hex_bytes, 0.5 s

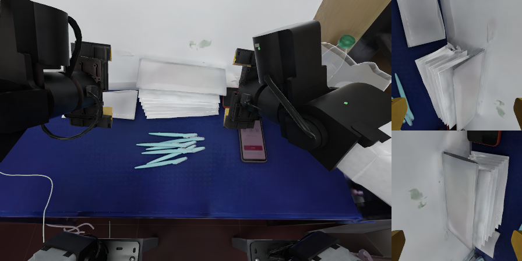R 85 333 275, -24 65 72, -12 72 -69, 94. L -183 313 265, 1 71 70, 12 -70 71, 93. Camera 539, 0 89 46, 100 0 0

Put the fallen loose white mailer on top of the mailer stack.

8017FE7FB80080080000080B7FA7FE7FD7F77EF002
